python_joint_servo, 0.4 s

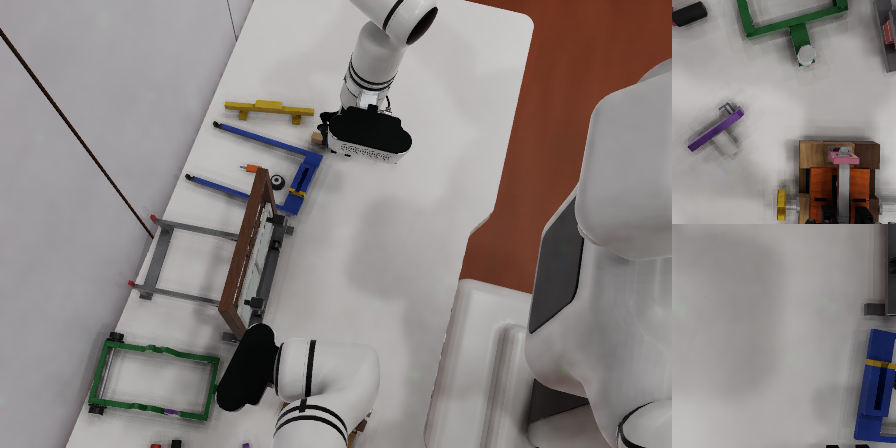R joints 56 76 33 91 -113 64 -32, 353 -193 85, 17 2 -99, 98 11 17, 15. L joints -69 -77 -5 -95 -79 48 109, 267 172 37, 0 -1 -100, -13 -99 1, 20. Camera 227 260 949, 11 -36 -93, -96 -29 0
right.servo_j([0.980, 1.334, 0.567, 1.590, -1.964, 1.117, -0.555])
right.gripper.move(0.015)
left.servo_j([-1.211, -1.340, -0.092, -1.657, -1.383, 0.837, 1.910])
left.gripper.move(0.020)

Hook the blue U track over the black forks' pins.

right.servo_j([0.982, 1.379, 0.618, 1.458, -1.914, 1.141, -0.382])
right.gripper.move(0.014)
left.servo_j([-1.039, -1.112, -0.126, -1.922, -1.105, 0.617, 1.794])
